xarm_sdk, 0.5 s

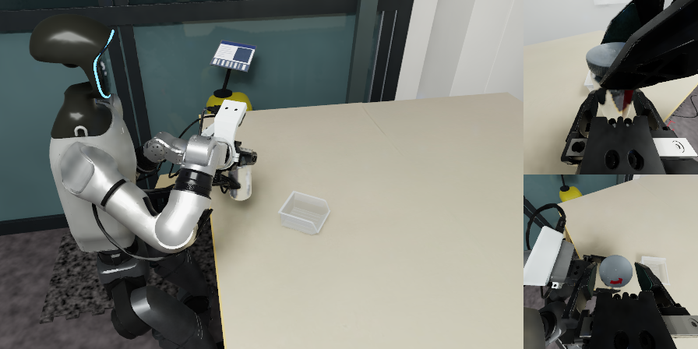R 294 0 177, 43 74 -52, 86 -51 -1, 62. L 295 -5 115, 79 -59 -19, -60 -80 0, 53. Camera 184 -802 689, 16 80 -57, 98 -19 0
right.set_servo_cartesian([294.1, -0.5, 177.4, -179.0, -58.4, 58.8])
right.set_gripper_position(647)
left.set_servo_cartesian([295.1, -5.4, 115.0, 179.3, -79.2, -36.0])
left.set_gripper_position(546)

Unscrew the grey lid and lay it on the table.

right.set_servo_cartesian([294.2, 2.1, 178.9, -179.0, -58.9, 59.3])
right.set_gripper_position(642)
left.set_servo_cartesian([295.3, -5.3, 114.9, 179.0, -79.2, -35.7])
left.set_gripper_position(120)
